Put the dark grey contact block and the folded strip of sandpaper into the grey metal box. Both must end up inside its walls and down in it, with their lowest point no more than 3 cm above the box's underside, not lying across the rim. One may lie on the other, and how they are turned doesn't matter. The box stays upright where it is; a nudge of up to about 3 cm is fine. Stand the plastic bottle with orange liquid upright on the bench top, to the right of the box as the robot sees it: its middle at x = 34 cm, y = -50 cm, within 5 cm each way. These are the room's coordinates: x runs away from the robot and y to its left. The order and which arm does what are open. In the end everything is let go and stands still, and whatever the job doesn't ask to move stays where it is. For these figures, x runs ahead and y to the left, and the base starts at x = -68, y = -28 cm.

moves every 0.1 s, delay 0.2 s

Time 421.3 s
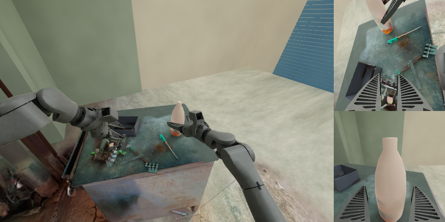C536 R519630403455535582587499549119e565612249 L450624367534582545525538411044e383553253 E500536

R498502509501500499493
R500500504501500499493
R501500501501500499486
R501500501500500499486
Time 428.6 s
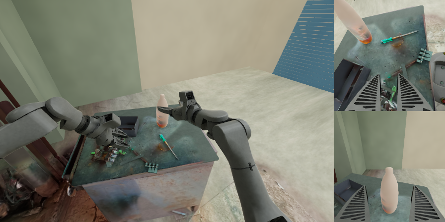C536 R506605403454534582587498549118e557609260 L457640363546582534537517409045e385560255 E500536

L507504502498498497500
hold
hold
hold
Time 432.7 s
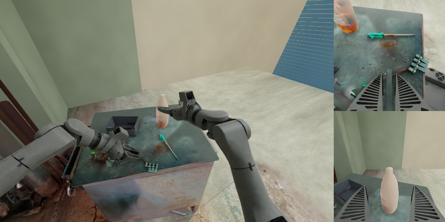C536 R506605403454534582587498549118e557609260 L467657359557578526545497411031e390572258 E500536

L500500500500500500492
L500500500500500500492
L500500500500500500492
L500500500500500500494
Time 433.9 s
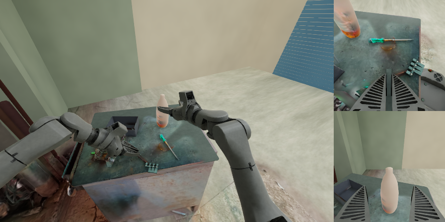C536 R506605403454534582587498549118e557609260 L467647359557578526545497411013e389569258 E500536

L499453501
L499452501
L499451502
L499470502e495480505
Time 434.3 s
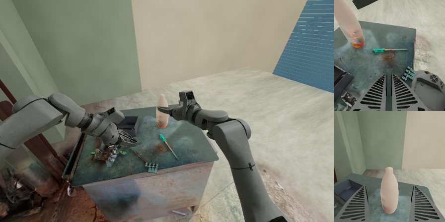C536 R506605403454534582587498549118e557609260 L467631359557578526545497411013e387563260 E500536

L499488502e497487501
L498499501
hold
hold
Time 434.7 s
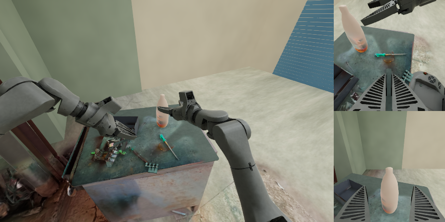C536 R506605403454534582587498549118e557609260 L467619359556578526546497411013e386557262 E500536

hold
L500500504e500500502
L497501515501499499500e502502507
L493501530502498498500e505504513
L491502542503498498500e507506520
L489502552504498499500e510505527
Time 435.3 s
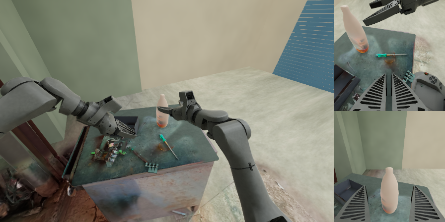C536 R506605403454534582587498549118e557609260 L466620362557578527546497411013e386557264 E500536

L488503558504498500500e513503532
L487505560504499502500e516500536
L486507559504501504500e518496539
L486508555504502506500e520491540
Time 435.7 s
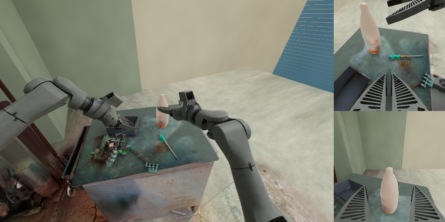C536 R506605403454534582587498549118e557609260 L461625381556577531548501412013e391559275 E500536

L484507551504503508500e521486539
L482506546503504510500e522482538
L479502540502504512500e522479535
L479498534502504512500e520479529
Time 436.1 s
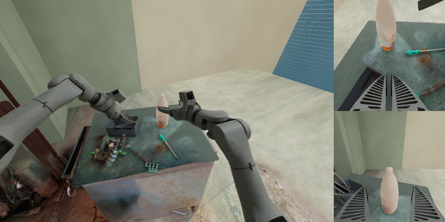C536 R506605403454534582587498549118e557609260 L454632400548582531544508411013e398555289 E500536

L480495527502504511500e517481523
L483495519501503508500e513484516
L489495512501501505500e508489510
L495496506e503495504
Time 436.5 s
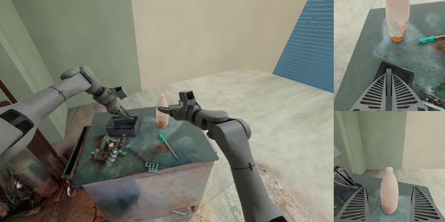C536 R506605403454534582587498549118e557609260 L446633411536589530537516408013e405548300 E500536

L498498502
hold
L498501501
L497501501
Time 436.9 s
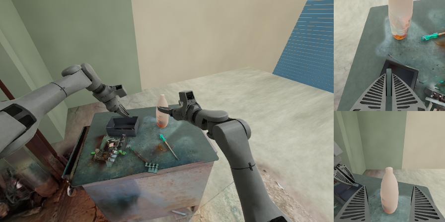C536 R506605403454534582587498549118e557609260 L444632413533589530535518408013e407546302 E500536

L497501501
hold
hold
hold
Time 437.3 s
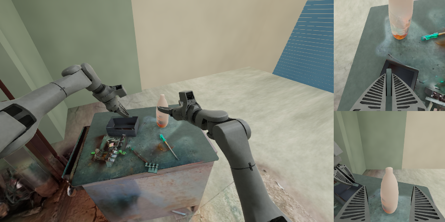C536 R506605403454534582587498549118e557609260 L444632414533589530535518408013e407546302 E500536

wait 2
L500506500
L500512500
L500516499
L501517499e503498503
L502517499e504497504
L498511503
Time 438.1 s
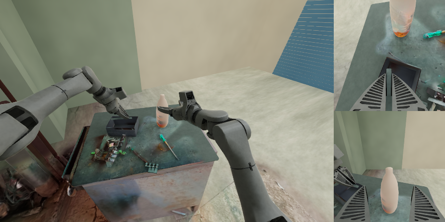C536 R506605403454534582587498549118e557609260 L443637414533589531536518409013e407547302 E500536

L499512502
L502515499500502499500
L503517498
L503518499
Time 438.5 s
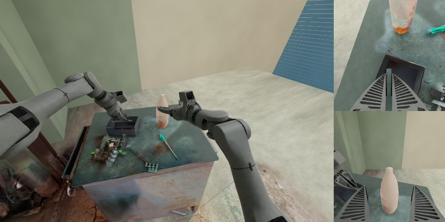C536 R506605403454534582587498549118e557609260 L442642415532589531536519409013e409547303 E500536

L503517499
L503517498e506500505
L502517498e507499505
L499511502
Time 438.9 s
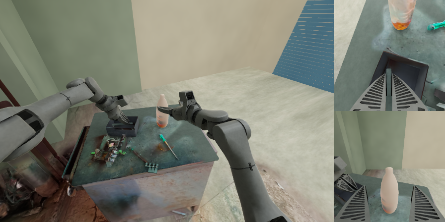C536 R506605403454534582587498549118e557609260 L443649414533589530535518408013e411549304 E500536

L501506502500501500514
L504503500500501499514
L504500499500501499510
L503500499
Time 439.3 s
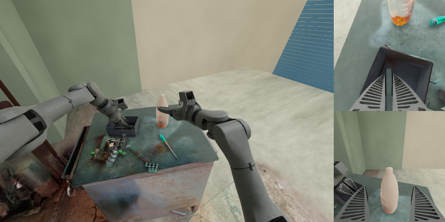C536 R506605403454534582587498549118e557609260 L442653415533589530535518408020e412549306 E500536

L502500499
L502500499
L502500499
L501480499
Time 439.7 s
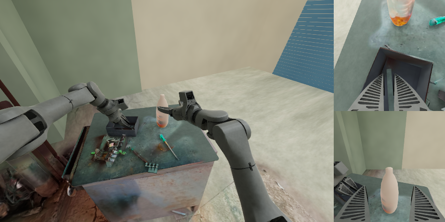C536 R506605403454534582587498549118e557609260 L442653415533589530535518408025e412549306 E500536

L500459500
L498446502
L497445502
L498456502500499501540
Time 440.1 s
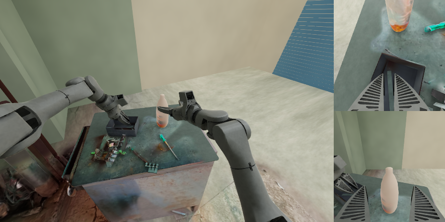C536 R506605403454534582587498549118e557609260 L443644414534589529534517408025e410546305 E500536

L498467503501499501540
L498483502501500500534
L497494501500500500515e499491501
L499498501500500500507e501493502
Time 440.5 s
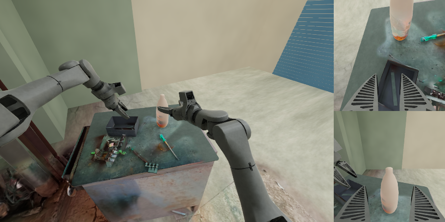C536 R506605403454534582587498549118e557609260 L443629414534589530534518408060e407540303 E500536

L497495504
L498498502
hold
hold
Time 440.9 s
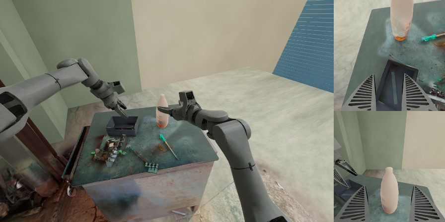C536 R506605403454534582587498549118e557609260 L443628414534589530535518408074e407538303 E500536

hold
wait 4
L501500500500500500519
L501500500500500500519
L500500500500500500511
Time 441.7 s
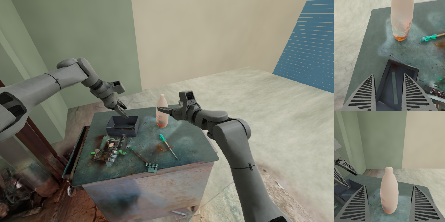C536 R506605403454534582587498549119e557609260 L443627414534589530534518408078e406538303 E500536

hold
hold
hold
hold
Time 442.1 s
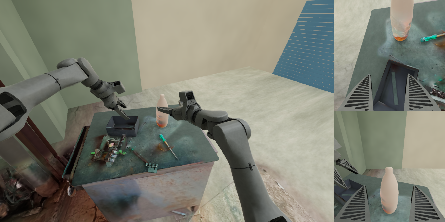C536 R506605403454534582587498549119e557609260 L443627414534589530534518408092e406537302 E500536

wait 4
L485495495e493497495
L453484483e477492480
L429474471e466487467
L436476473e471488468
L466489485e486494483
L492497495
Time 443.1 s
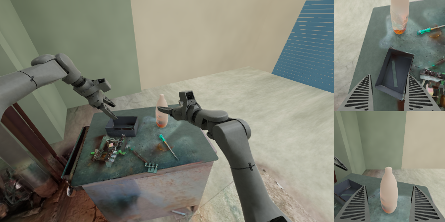C536 R506605403454534582587498549119e557609260 L425621407534589530534518408092e399535296 E500536

L502500498
L502500499
hold
L508501500501504501500e501500502
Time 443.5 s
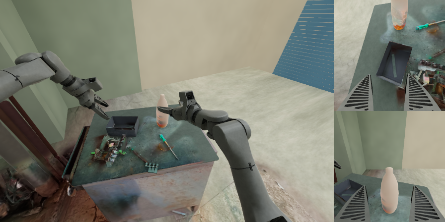C536 R506605403454534582587498549119e557609260 L420619405533589530535518408092e396533292 E500536

L528506500502513506500e506500507
L555513499504527512500e512499515
L583517494506540516500e519497522
L601521482508550517500e523495525
